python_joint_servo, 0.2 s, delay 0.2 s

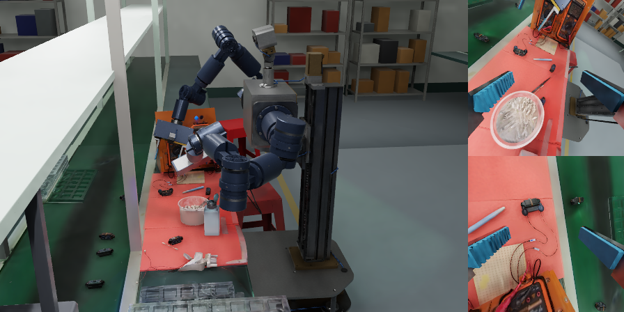R joints 47 115 88 101 79 33 -134, 486 -121 128, 29 35 -89, 96 -15 25, 92. L joints -11 35 8 -130 -116 35 0, 365 152 195, 2 -81 -58, -90 -27 35, 91. Torso joints 429. Base. Camera 355 1809 844, -8 -94 -34, -100 8 0
right.servo_j([0.816, 2.002, 1.531, 1.764, 1.378, 0.577, -2.332])
right.gripper.move(0.092)
left.servo_j([-0.198, 0.609, 0.147, -2.274, -2.028, 0.604, 0.000])
left.gripper.move(0.091)
torso.move(0.429)
base.move(0.000, 0.000, 0.000)

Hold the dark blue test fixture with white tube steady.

right.servo_j([0.670, 2.030, 1.527, 1.490, 1.080, 0.698, -2.061])
